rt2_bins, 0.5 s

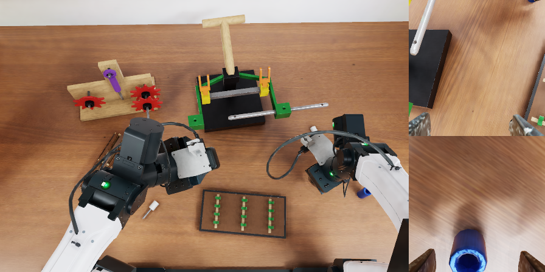R 257 -240 30, 13 6 -99, 53 -85 2, 51. L 247 60 197, 38 -66 -65, -93 -28 -25, 49. Camera 25 41 881, 37 2 -93, 0 -100 -2

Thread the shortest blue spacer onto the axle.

0 128 128 128 128 128 128 134 128 128 128 128 128 128 123
